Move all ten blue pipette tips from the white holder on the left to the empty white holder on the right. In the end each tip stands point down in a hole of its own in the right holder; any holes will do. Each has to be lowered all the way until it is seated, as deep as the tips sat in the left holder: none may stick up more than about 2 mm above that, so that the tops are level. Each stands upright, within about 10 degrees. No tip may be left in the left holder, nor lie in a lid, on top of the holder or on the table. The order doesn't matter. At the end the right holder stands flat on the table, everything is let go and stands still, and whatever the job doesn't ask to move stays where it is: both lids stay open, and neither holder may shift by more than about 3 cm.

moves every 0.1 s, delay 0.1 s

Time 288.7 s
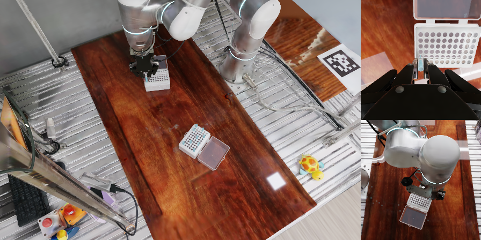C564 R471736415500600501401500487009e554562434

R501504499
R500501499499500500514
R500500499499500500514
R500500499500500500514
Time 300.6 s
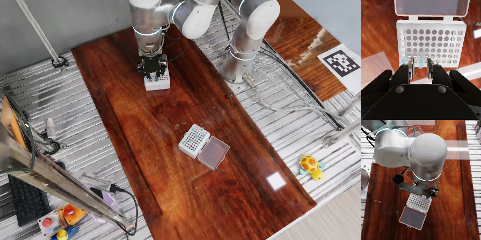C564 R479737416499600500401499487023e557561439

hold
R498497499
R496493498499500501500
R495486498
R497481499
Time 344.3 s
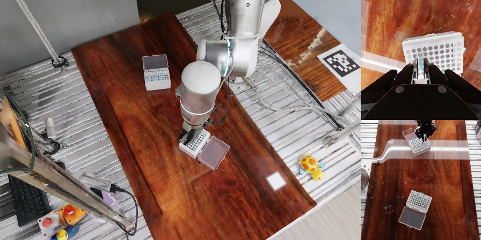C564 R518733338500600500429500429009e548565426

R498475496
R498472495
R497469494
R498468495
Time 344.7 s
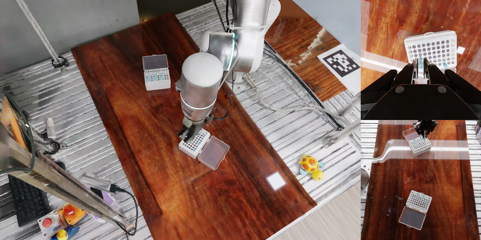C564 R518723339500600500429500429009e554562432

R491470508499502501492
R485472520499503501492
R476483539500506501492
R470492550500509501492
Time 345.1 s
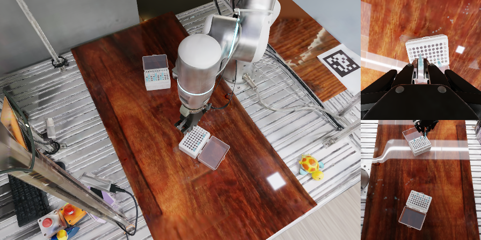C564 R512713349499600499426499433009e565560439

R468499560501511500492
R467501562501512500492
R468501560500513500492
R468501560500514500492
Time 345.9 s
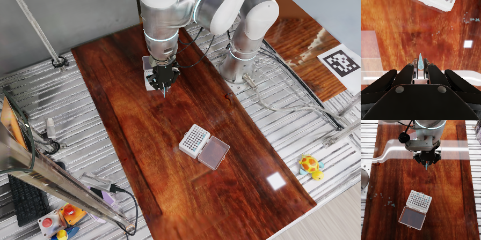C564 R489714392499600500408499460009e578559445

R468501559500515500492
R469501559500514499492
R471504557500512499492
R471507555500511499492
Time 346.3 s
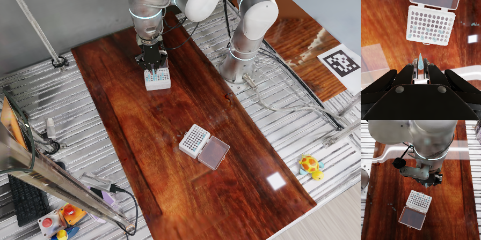C564 R476715417500600500402500478009e575559445

R479516540500510499492
R486524526500509500492
R494521511500504500492
R500516506
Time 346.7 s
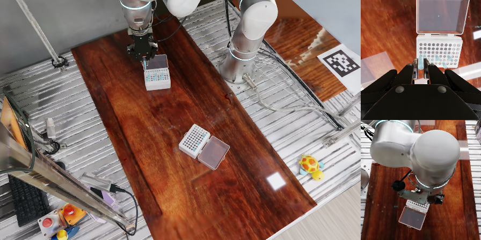C564 R471722426500600500401500487009e568559446

R500507502
R500502501
hold
hold
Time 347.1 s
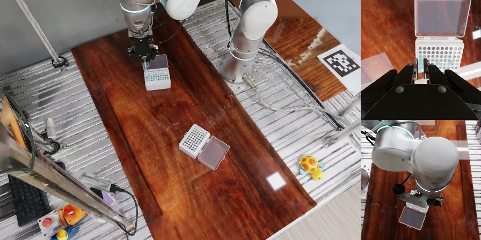C564 R471723426500600500401500487009e565560446

R501502500
R501503500
R502505501
R502506501
R503507501
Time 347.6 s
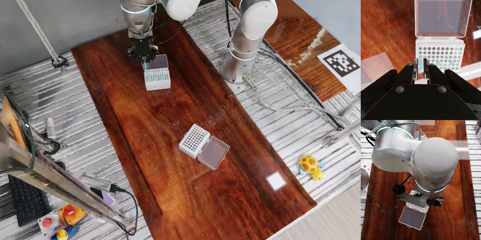C564 R471724426500600500401500488009e564560446

R503508501
R502511500
R502514500
R503517500
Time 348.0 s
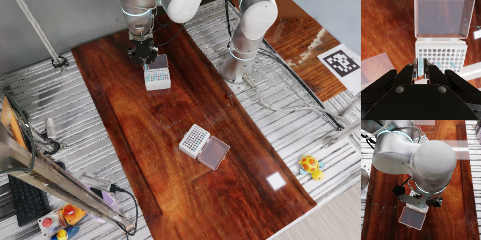C564 R470728426499600500401499488009e561561445

R503518501
R503517500
R503515500
R502512500
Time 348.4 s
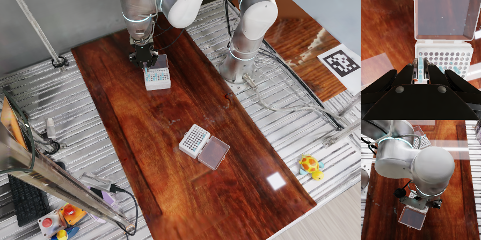C564 R470734426500600500401500488009e556562445

R501510500
R500507499
R500504499
R500501500500500500514
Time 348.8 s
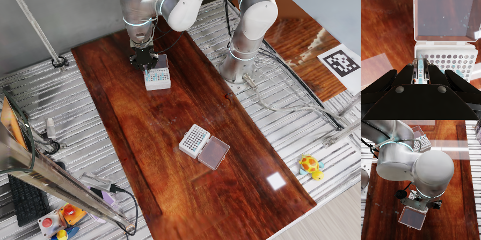C564 R470737426500600500401500488009e553563445

R499500500500500501514
R500500499500500501514
R502500500500500500505
hold
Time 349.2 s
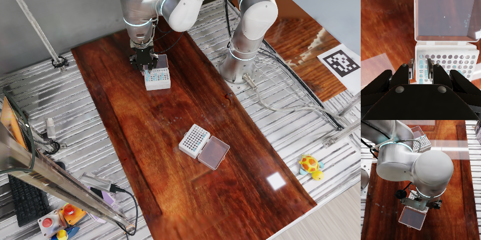C564 R470737426499600500401499488023e552563445

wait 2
R498496499
R496493498
R494486497
R495481498500499502500
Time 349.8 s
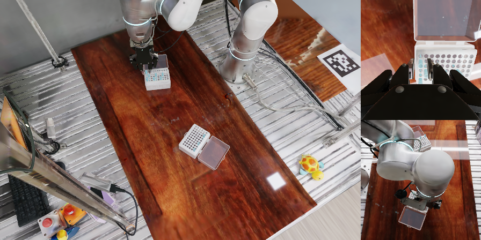C564 R470735426500600500401500488023e555562445

R502474491500498502500
R511471485500497501500
R523478468500494501500
R533486455500491500500
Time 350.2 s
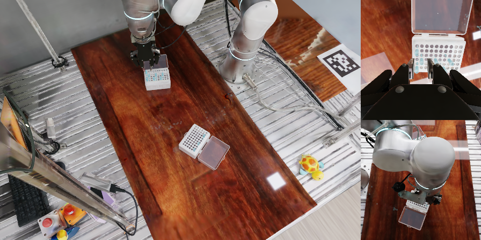C564 R474725420499600500401499485023e565560445

R544496448500488499500
R543499448500488500500
R544501448500487500500
R545501447500486500500
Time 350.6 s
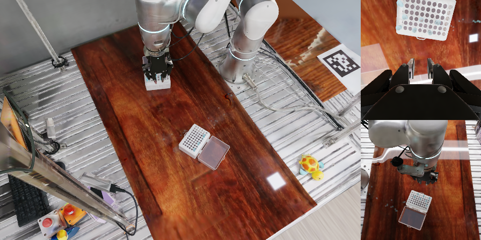C564 R490724400500600500405499470023e573559445

R544501447500485500500
R544501447500485500500
R544501448500485500500
R544501447500485499500
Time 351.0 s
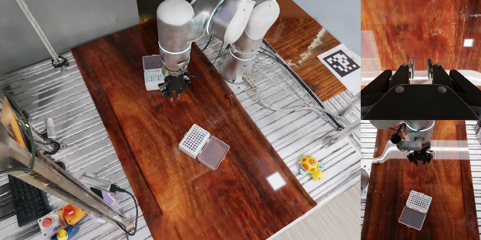C564 R506724379499600500412499452023e574559444

R544500447500486499500
R543499446500486500500
R543501448500487500500
R543503451500488499500
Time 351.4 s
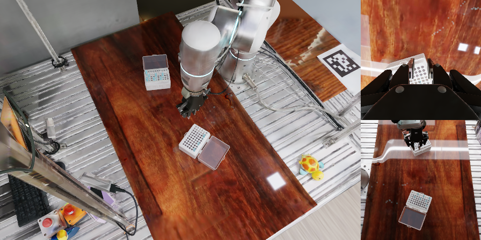C564 R523724358500600500422500438023e568559441

R533510461500490499500
R524516470500492499500
R513516485500496499500
R505513493
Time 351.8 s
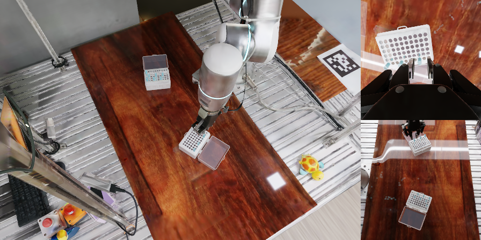C564 R532729345500600500429500429023e560561435

R501507498
R501503501
R500501500
hold
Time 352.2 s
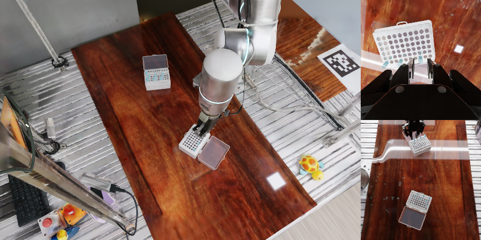C564 R532730345500600500429500430023e557561432

R501504501
R502508503
R502512504
R501514504
R501513503
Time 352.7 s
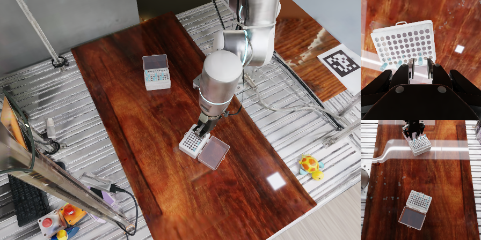C564 R532733345500600499429499429023e555562431

R501512502
R501508501
R501505501
R500501500500500500478
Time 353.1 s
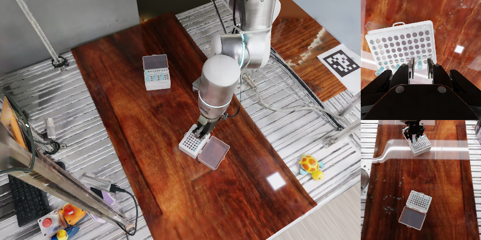C564 R532736345500600500429500430023e552563428

R500500499500499501478
R500500499500500501478
R501500500500500500492
R500500500500500500492
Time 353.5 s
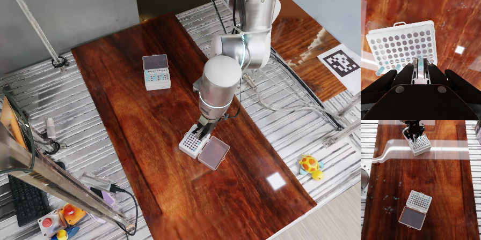C564 R532736345500600500429500429009e552563428

R500500500500500500492
hold
R500497498
R499495497499500500492
R499490495
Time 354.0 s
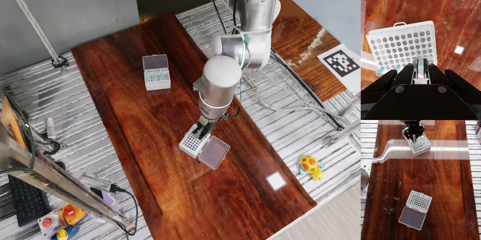C564 R532735345500600500429500429009e553563429

R499488497
R499483495
R498480495
R498475494498500501492
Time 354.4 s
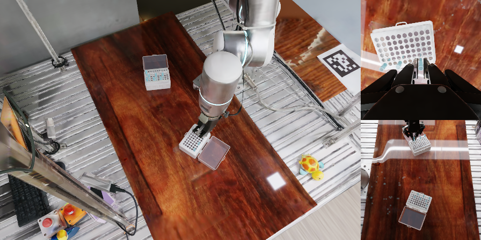C564 R532731345500600500429500429009e557561432

R498473494
R498470495
R497468495
R488469508499502502492
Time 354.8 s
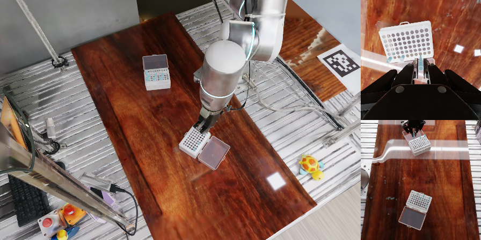C564 R532721345500600500429500429009e567560439

R480471521500504502492
R469483541500508501492
R462492551499510501492
R458500563501513500492
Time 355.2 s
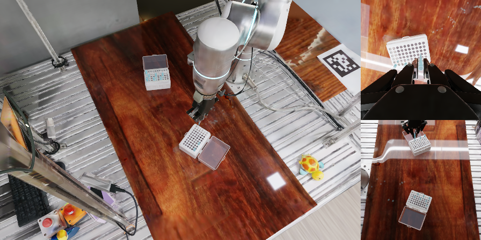C564 R522713359499600499424499435009e580559446

R459502564501515500492
R459501562500516500492
R459501563500516500492
R460501563500517500492
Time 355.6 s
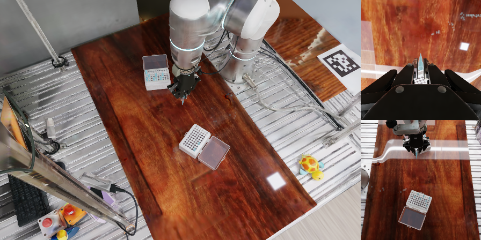C564 R507713383499600499413499450009e589559448

R460501563500517499492
R461501562500516499492
R460501562500516500492
R461503560500515500492
